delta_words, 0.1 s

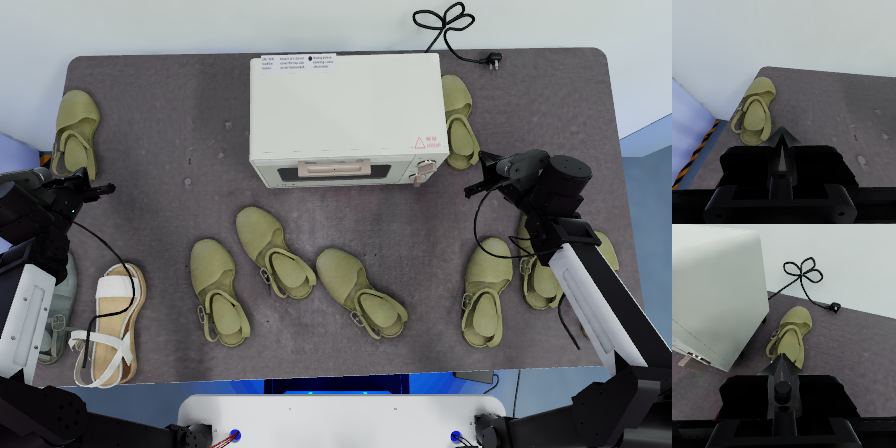R 308 656 266, -32 54 78, 93 1 37, 0. L -511 661 229, -14 56 82, 98 0 18, 0. Camera 761, 1 98 18, 100 -1 0

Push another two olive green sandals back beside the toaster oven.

R right 3 up 1 near 29 tipnear 1 cw 2 L right 28 up 4 near 24 tipnear 1 tipright 1
